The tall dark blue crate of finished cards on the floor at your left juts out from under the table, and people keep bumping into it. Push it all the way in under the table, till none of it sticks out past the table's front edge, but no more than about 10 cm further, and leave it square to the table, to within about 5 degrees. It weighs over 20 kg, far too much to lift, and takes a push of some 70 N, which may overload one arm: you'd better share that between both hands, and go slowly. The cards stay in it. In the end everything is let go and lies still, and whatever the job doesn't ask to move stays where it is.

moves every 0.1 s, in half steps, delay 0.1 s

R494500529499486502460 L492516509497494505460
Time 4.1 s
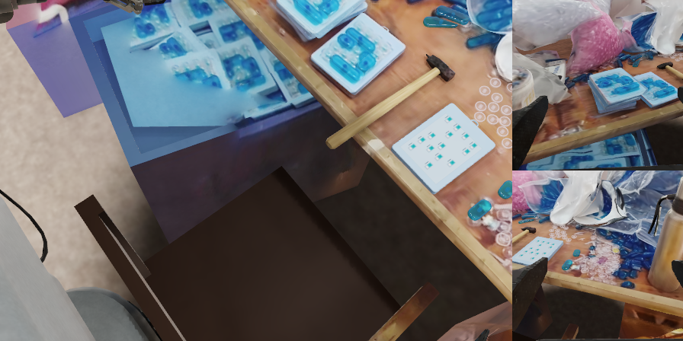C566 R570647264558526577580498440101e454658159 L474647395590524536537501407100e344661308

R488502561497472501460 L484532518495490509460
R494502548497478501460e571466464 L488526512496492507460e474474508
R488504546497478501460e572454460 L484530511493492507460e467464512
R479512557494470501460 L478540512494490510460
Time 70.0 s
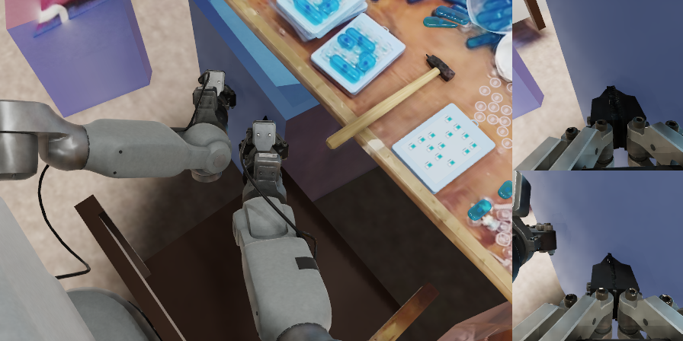C566 R504749389504546588600498496000e519664247 L479772430502553585600500498000e410679338

R646452527510524492500e515486502 L587446511508512486500
R626458521507520493500 L603442516508514484500e531490519
R628456518508522491500 L591450516507510488500
R625454514508520491500 L589450515507512488500
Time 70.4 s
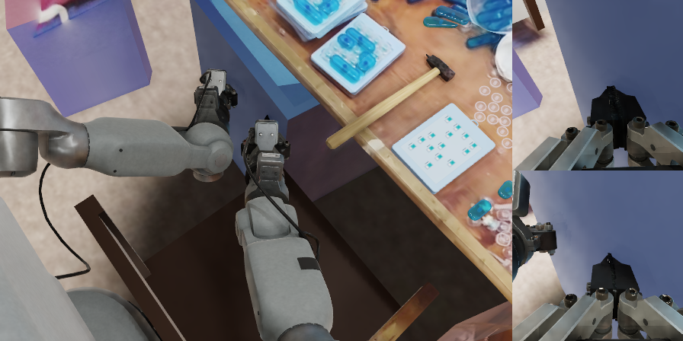C566 R506748389504546589600499496000e519664247 L480772430502553585600499498000e410679339

R621454514508520491500 L598446520510512487500e535490515
R623454515508520491500 L587450516507510488500
R635452518508522491500e518486497 L597442515508514486500e526490516
R622458519508518491500 L584448512507512488500
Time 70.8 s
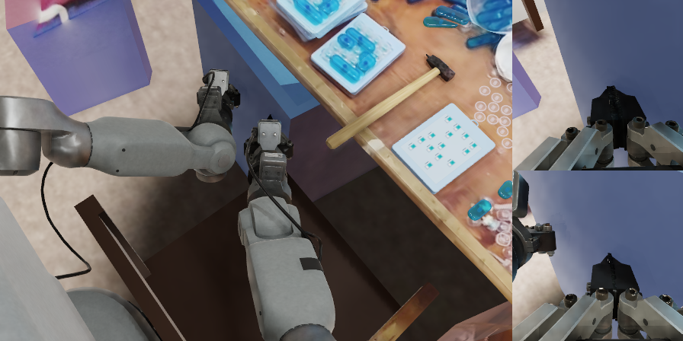C566 R507748389505546589600499495000e520664247 L481771429502553585600499498000e411678340

R622458519508520491500 L584446509507512488500
R639454522509522489500e515486502 L580446507507510488500
R621460518507518493500 L584446509507510488500
R622456512507520493500 L585448510507510488500
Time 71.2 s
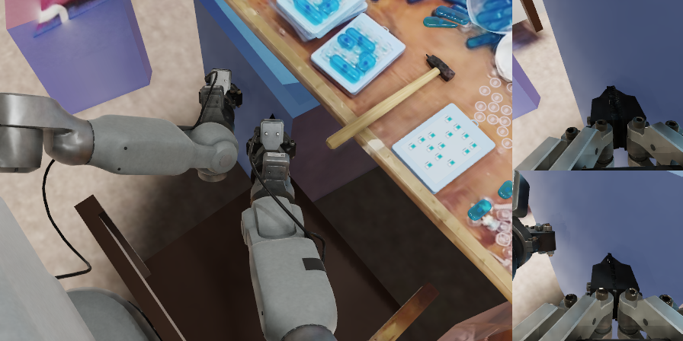C566 R508747390504545589600499496000e520664247 L482771429503553585600500497000e412678340

R620456511507520493500 L583450511507510488500
R619456510506520490500 L581450513507510488500
R634452515508522491500e521484496 L579450509507512488500
R617456516507518493500 L580448507507512488500e515490518
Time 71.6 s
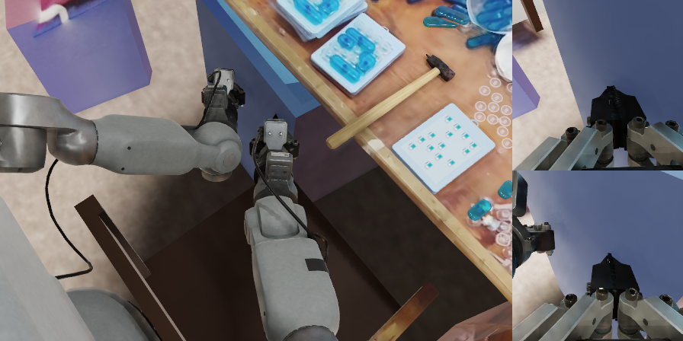C566 R510747389505546589600499495000e520664246 L484770429502553585600500498000e413678341

R619458517507518493500 L582448508508512486500e516488519
R619456517508518491500 L584448512508510486500
R619454513508520491500e518486494 L583450514507510488500
R637454519506522490500e516486501 L583448511507512488500
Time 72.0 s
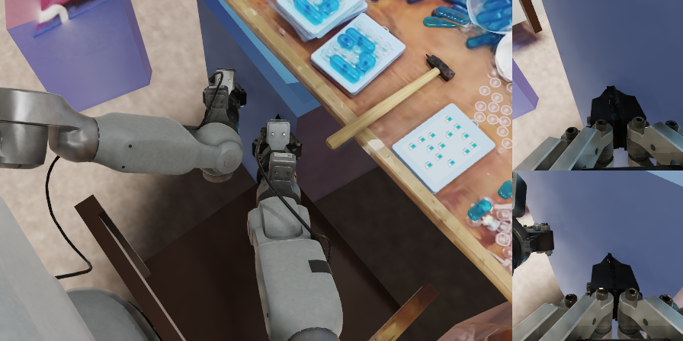C566 R511747389505546589600499495000e521664245 L484770429502552585600500498000e414677342

R616458522507518493500 L585446508506512487500
R667444537510526487500e515482514 L584444505506512487500
R618456526506516490500 L587444504507512485500
R657446543510524487500e510484518 L584446505508512486500
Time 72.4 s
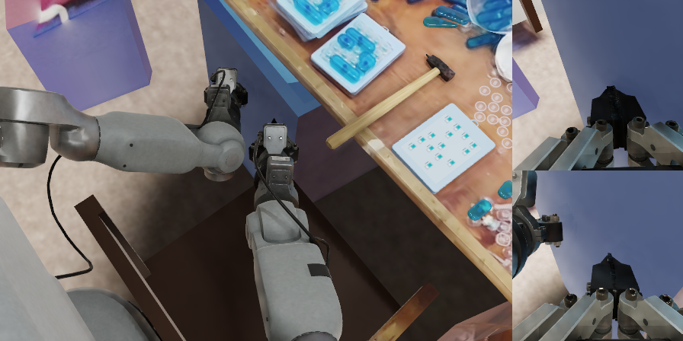C566 R511748388504547588600500496000e521664245 L485769429502553585600500498000e414677342

R500500500500500500500 L500500500500500500500
R500500500500500500500
R496496500 L507494500
R483504494 L509494501
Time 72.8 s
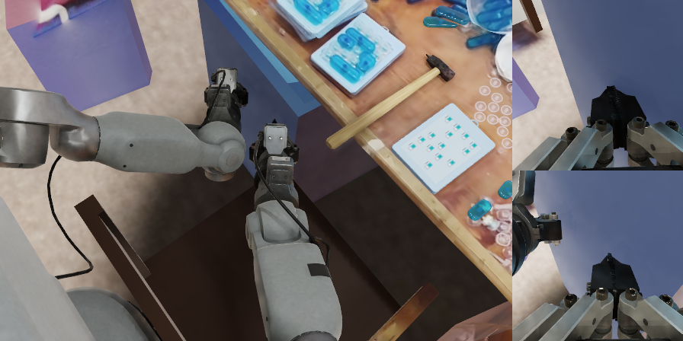C566 R509748387503547588600500496000e521664245 L485769429502553585600500498000e414677342

L509494501
L509496501
L509496501
L509496501
L509494501
L509494501
R505500508 L489502495
R508498517503502499500 L472512492500500500500
